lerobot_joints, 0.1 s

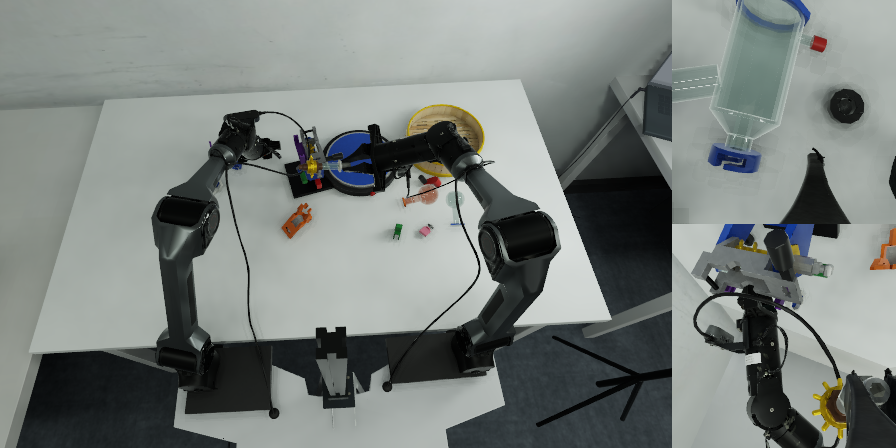R joints 10 100 -76 64 58 58, 372 -53 214, 20 82 -53, -93 -2 -38, 14. L joints -14 126 -103 8 44 -23, 533 184 68, 45 -1 -89, 7 -100 4, 40. Camera -144 -4 924, 46 -1 -89, -6 -100 -1
{"right_j1.pos": 10.0, "right_j2.pos": 100.3, "right_j3.pos": -75.5, "right_j4.pos": 64.4, "right_j5.pos": 58.2, "right_j6.pos": 58.0, "right_grip.pos": 14, "left_j1.pos": -13.7, "left_j2.pos": 126.4, "left_j3.pos": -103.1, "left_j4.pos": 7.8, "left_j5.pos": 44.2, "left_j6.pos": -23.4, "left_grip.pos": 40}

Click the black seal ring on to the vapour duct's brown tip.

{"right_j1.pos": 10.0, "right_j2.pos": 100.3, "right_j3.pos": -75.5, "right_j4.pos": 64.4, "right_j5.pos": 58.2, "right_j6.pos": 58.0, "right_grip.pos": 0, "left_j1.pos": -14.8, "left_j2.pos": 128.5, "left_j3.pos": -105.4, "left_j4.pos": 10.0, "left_j5.pos": 42.2, "left_j6.pos": -24.1, "left_grip.pos": 41}
